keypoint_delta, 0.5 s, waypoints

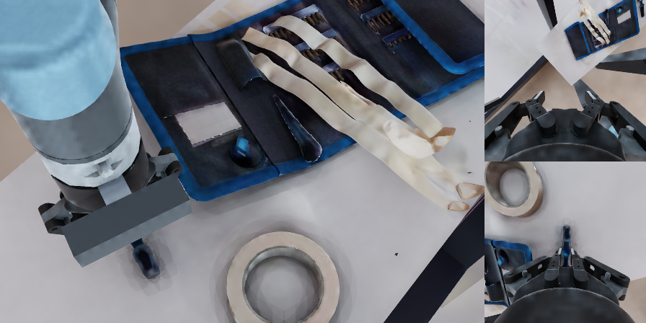R -116 548 213, -1 100 0, -87 -1 -48, 17. L 285 170 715, 1 100 -1, -99 1 -12, 85. Camera 579, 0 89 45, 100 0 0

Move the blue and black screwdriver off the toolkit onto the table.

R500501501535501519468501482 L500500500
